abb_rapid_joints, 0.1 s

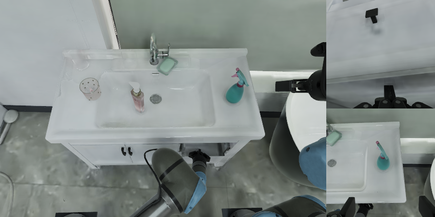R joints -73 -54 -110 -77 83 15, 378 -389 431, 51 1 -86, 0 -100 -2, 87. L joints -142 -182 -79 31 115 152, 421 -249 -361, 68 -18 -71, 26 97 0, 0. Camera 36 0 972, 46 -2 -89, -2 -100 1
T_ROB_R: MoveAbsJ [-72.9,-53.8,-110.2,-77.2,83.2,15.2], vmax, fine, tool0;
T_ROB_R: g_MoveTo 86.9;
T_ROB_L: MoveAbsJ [-142.3,-182.1,-78.9,31.4,115.4,152.1], vmax, fine, tool0;
T_ROB_L: g_MoveTo 0.0;

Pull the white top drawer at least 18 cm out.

T_ROB_R: g_MoveTo 87.6;
T_ROB_L: MoveAbsJ [-143.8,-182.0,-80.3,31.8,116.2,150.9], vmax, fine, tool0;
